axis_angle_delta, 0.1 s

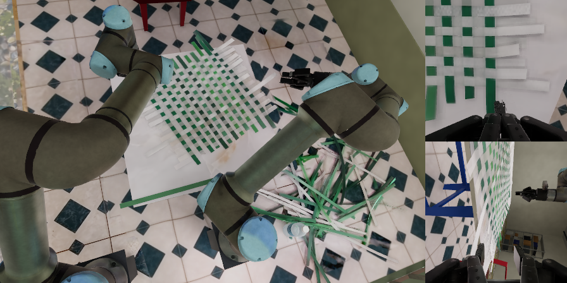R 548 -603 69, 45 86 -24, 2 25 97, 44. L 683 -14 51, 1 -4 -100, -30 95 -4, 0. Camera 74 -2 989, 28 -23 -93, -29 -95 15

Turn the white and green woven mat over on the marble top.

right position: -2.3 -1.5 -2.9; rotation: 0.91 -0.14 -0.39 11.3; gripper: 4.4
left position: 0.6 1.3 -0.4; rotation: 0.95 0.33 -0.01 2.3
